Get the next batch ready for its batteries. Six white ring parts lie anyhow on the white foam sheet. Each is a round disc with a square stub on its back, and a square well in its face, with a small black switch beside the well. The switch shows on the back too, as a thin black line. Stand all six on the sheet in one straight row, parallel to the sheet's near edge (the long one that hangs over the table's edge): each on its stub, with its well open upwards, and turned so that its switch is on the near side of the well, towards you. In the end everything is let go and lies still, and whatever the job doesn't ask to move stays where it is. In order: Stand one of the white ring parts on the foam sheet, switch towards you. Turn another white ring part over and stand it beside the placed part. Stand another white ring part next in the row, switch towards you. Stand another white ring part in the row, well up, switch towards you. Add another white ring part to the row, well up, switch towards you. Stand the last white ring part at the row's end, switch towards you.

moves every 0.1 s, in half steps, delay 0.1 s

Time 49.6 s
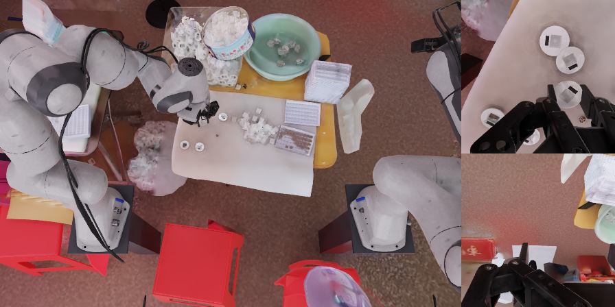C569 R635708405498587548400499498087e622664255 L471795393501600499591499541032e403646348

L491474479499448504490
L493488475499444504490
L498496471497444504490
L502498470498442502490
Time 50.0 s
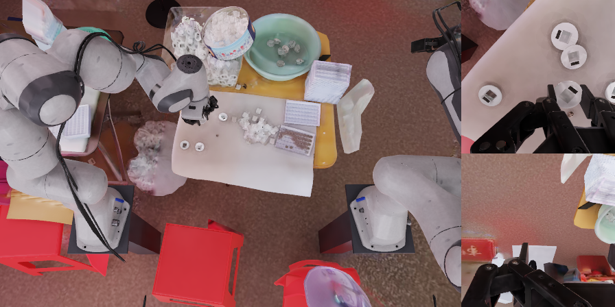C569 R635708405498587548400499498087e622664255 L471791392501600500578499563032e403644343

L502498472498442502490
L501496474500442502490
L501496476500442502490
L501494478500442502490
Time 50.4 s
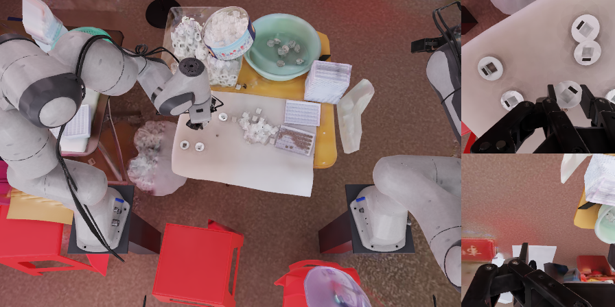C569 R635708405498587548400499498087e622664255 L472791389500600499554501584032e404644342

L503494478500442500490
L501494478500442500490
L501496478500440500490
L503496480502440500490
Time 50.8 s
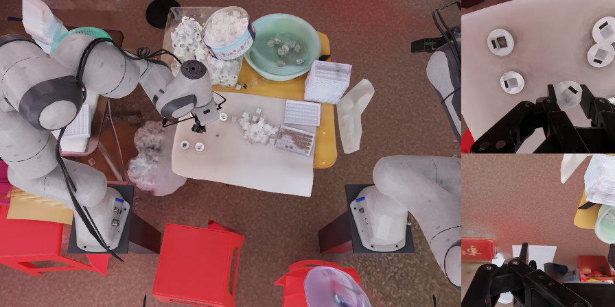C569 R635708405498587548400499498087e622664255 L473791386500600499528501596032e404644341

L503496480502440500490
L505496480502442500490
L505496480502442500490
L505496480500442498490
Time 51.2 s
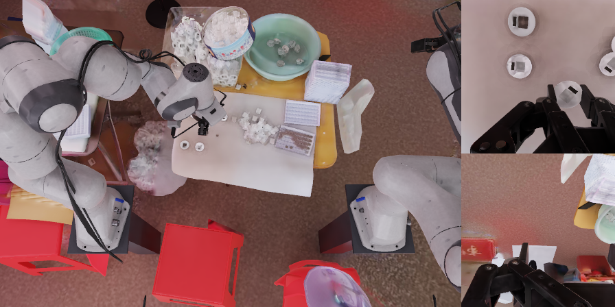C569 R635708405498587548400499498087e622664255 L474791384499600499499501600032e405644340

L505496480500442498490
L505498480502442498490
L507498481502440498490
L507498479502440498490
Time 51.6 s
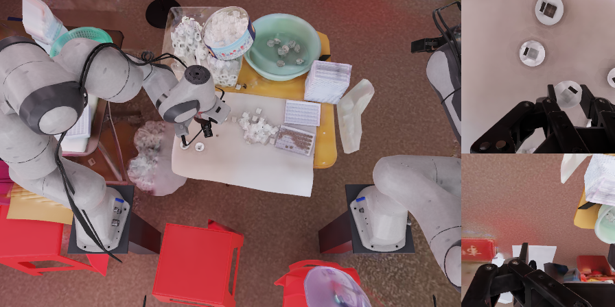C569 R635708405498587548400499498087e622664255 L475791382499600498474501596032e406644339

L507496481502442498490
L507496481502442498490
L507496481502442498490
L507496481502440498490
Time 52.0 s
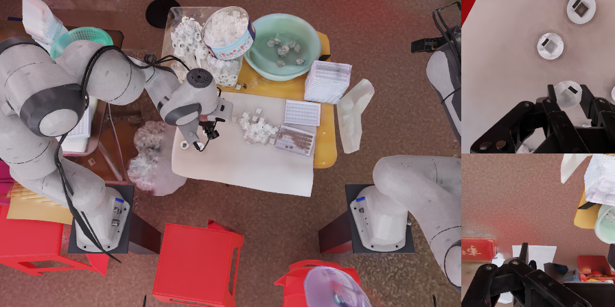C569 R635708405498587548400499498087e622664255 L476792380499600498447501585032e407644339

L507496481502440498490
L507496481503442496490
L507498481503442496490
L507498481501442496490
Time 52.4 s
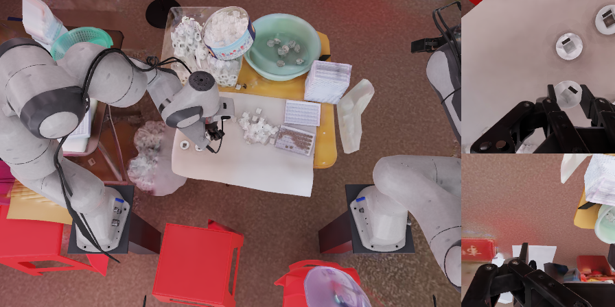C569 R635708405498587548400499498087e622664255 L477792378499600499425500566032e407644338

L507496481500440498490
L507496481500440498490
L509496481502442498490
L509496481502442498490
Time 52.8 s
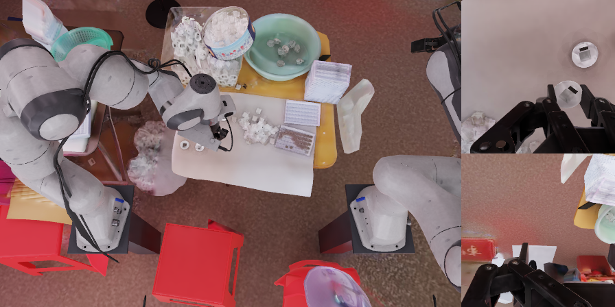C569 R635708405498587548400499498087e622664255 L479792375499600498407500538032e408644337

L509496481503442496490
L508496483503442496490
L508496483503442496490
L506496483502442498490
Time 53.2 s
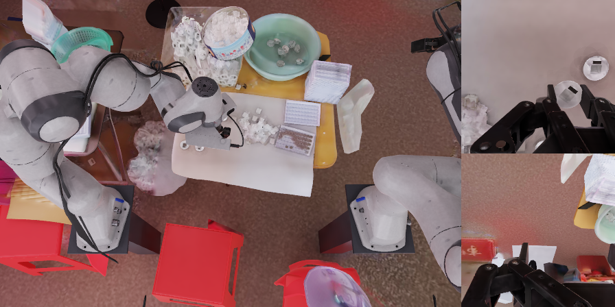C569 R635708405498587548400499498087e622664255 L480792373499600498401499513032e409644336

L507496481502442498490
L507496481502442498490
L506494483502442498490
L506504485502442498490
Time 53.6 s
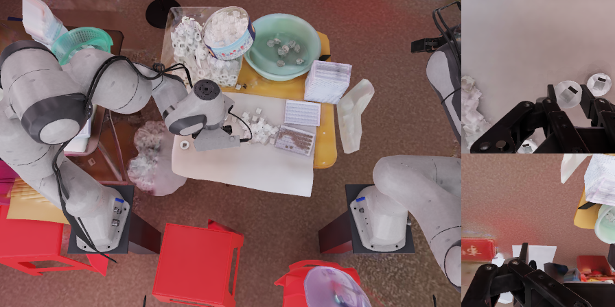C569 R635708405498587548400499498087e622664255 L481792371499600498401499484032e409644336

L506514489502442498490
L503524490503454496490
L503530494503466496490
L503534496501478496490
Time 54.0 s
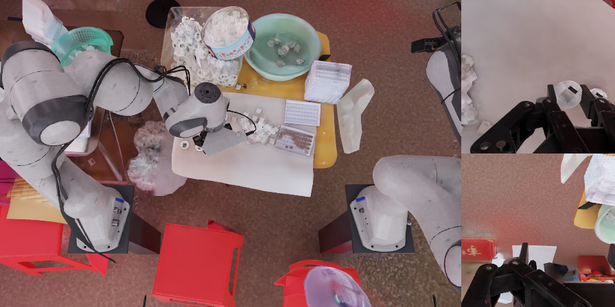C569 R635708405498587548400499498087e622664255 L481793369499600499409499459032e410644336

L504534497500484498490
L504528499500488498490
L506526499502492498490
L508526499
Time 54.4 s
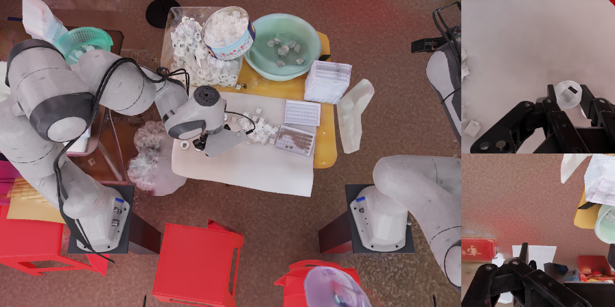C569 R635708405498587548400499498087e622664255 L481797369499600498413498451032e412645338

L510526499
L510522499
L510516499
L510512499
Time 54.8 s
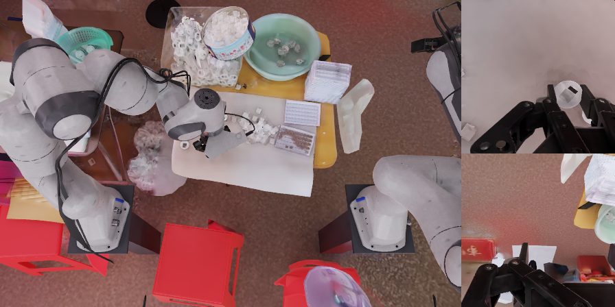C569 R635708405498587548400499498087e622664255 L480800369499600499413498450032e414646339

L512508502
L512506502
L512506502
L512506502
L512506502
L512506502
L510506499
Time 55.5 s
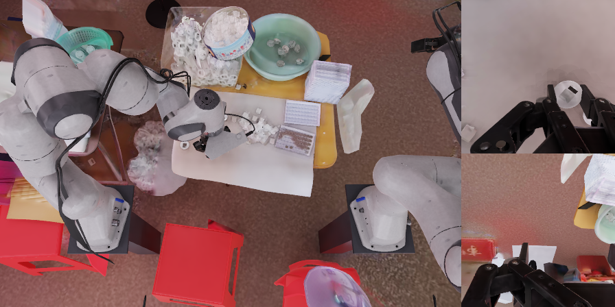C569 R635708405498587548400499498087e622664255 L481800369500600499413499450032e414647339

L506506499
L504504501
hold
hold
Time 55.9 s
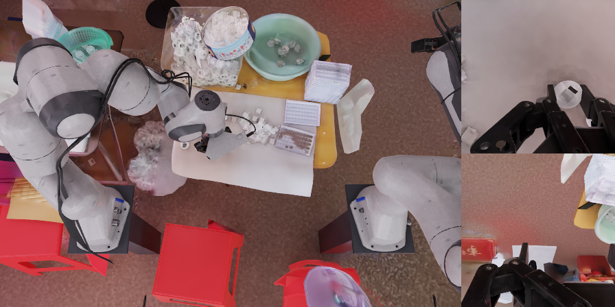C569 R635708405498587548400499498087e622664255 L482800369500600499414500450032e415647340

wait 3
L500504498
L498510498
L498512498
L498512498
L498508498498500500514
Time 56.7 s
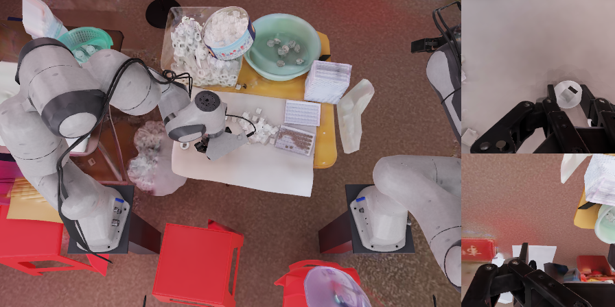C569 R635708405498587548400499498087e622664255 L482802369500600499414500450032e415647340

L500504498500500500511
L500500500500500500511
L500500500500500500505
hold
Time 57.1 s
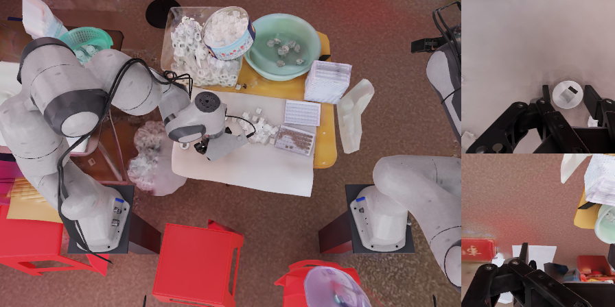C569 R635708405498587548400499498087e622664255 L482802368500600499414500450044e416648341

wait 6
L500488500
L500478500
L497456504500496500500
L494438503502492502500
L483426522503482504500
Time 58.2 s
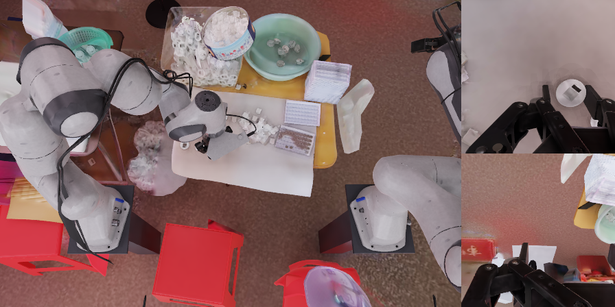C569 R635708405498587548400499498087e622664255 L483801369501600500414501449044e415647340

L470424540505472507500
L461436561507464507508
L453450576507462509508
L451464576507466509505
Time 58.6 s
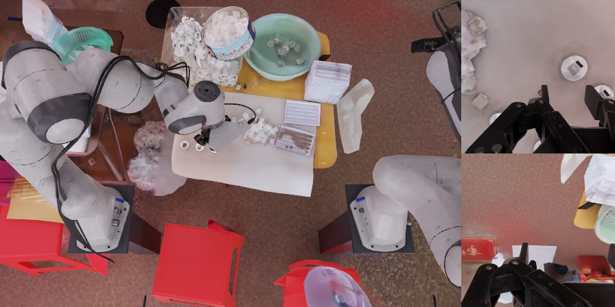C569 R635708405498587548400499498087e622664255 L481792376500600503422501438049e411644336

L451472580507468509500
L453474580507468509500
L455474577507470507500
L467478552505478507500
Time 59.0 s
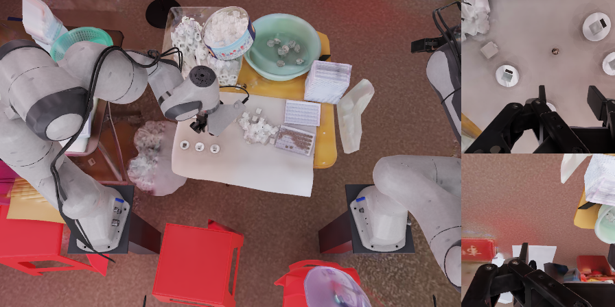C569 R635708405498587548400499498087e622664255 L475789388496600507433503426052e408644337

L472486545505478507500
L473492537505476507500
L475498537505474507500
L478500529503480506500
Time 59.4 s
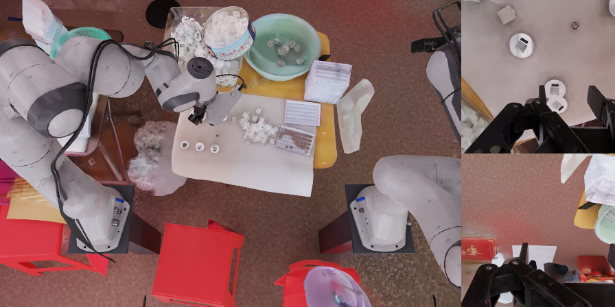C569 R635708405498587548400499498087e622664255 L472787396494599510443505418052e408644338

L481510522503482506500
L486516514503486506500
L487518508501486506500
L491520507501488504500
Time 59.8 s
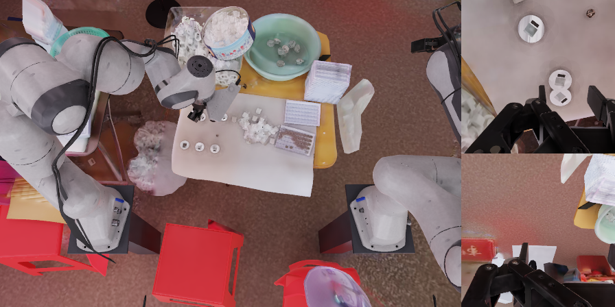C569 R635708405498587548400499498087e622664255 L470789399492599512451506413052e408645340

L493512505501492504500
L495512505
L497514504
L499514504
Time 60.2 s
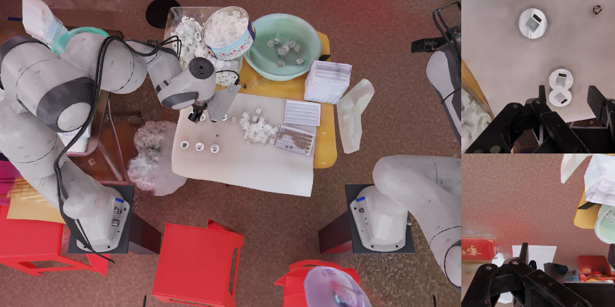C569 R635708405498587548400499498087e622664255 L469791400490599512454506412052e410645341

L500510502
L500506502
hold
hold
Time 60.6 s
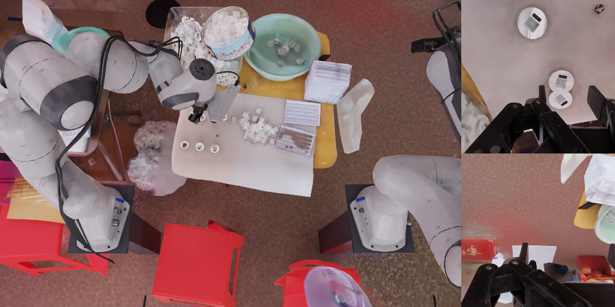C569 R635708405498587548400499498087e622664255 L469793400490599512454506411052e410646342

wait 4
L500514502498500502500
L499526504497502506500
L499532506495502505500
L499534506495500505500
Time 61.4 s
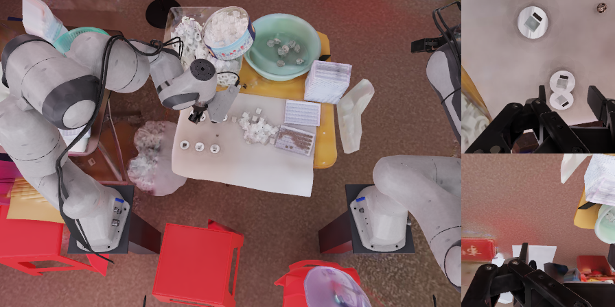C569 R635708405498587548400499498087e622664255 L469794400489599511453505412052e411647343

L497532504
L497526504
L497522504
L502514502
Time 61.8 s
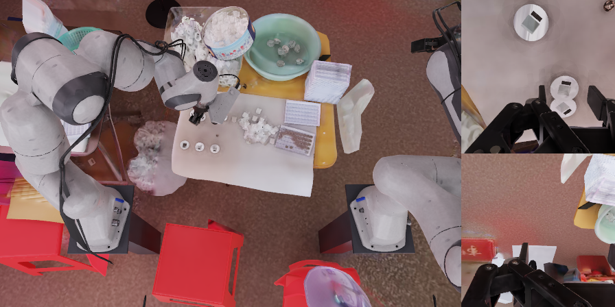C569 R635708405498587548400499498087e622664255 L468799401487599510453503412052e414649347

L502514502
L502516502
L500514502
L500510502
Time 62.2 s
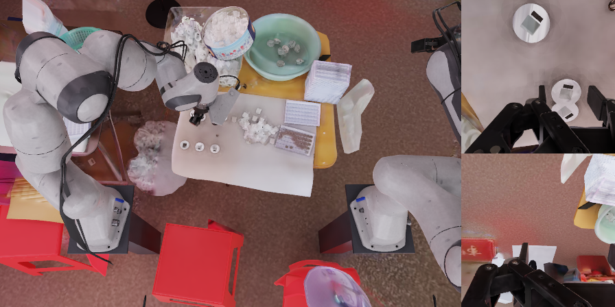C569 R635708405498587548400499498087e622664255 L468801401487599510453502412052e415650348

L502506500
hold
hold
hold
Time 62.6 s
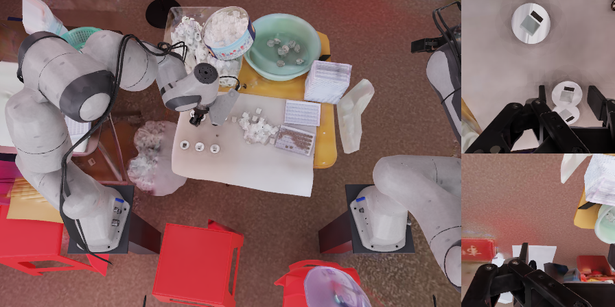C569 R635708405498587548400499498087e622664255 L468802401487599510453502412052e416651349

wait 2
L500500500500500498460
L500500500500500500460
L498500500500500500460
L498500500500500500463
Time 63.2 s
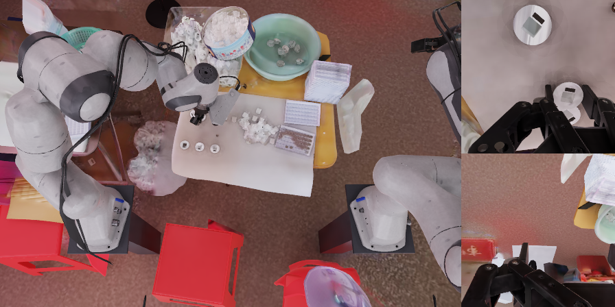C569 R635708405498587548400499498087e622664255 L469802401487599510453503412032e416651349

L498500500500500500468
L498500500500500500468
L498500500500500500468
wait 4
L498488498
L498476498
L500454498500504500490
L501432496498508500490
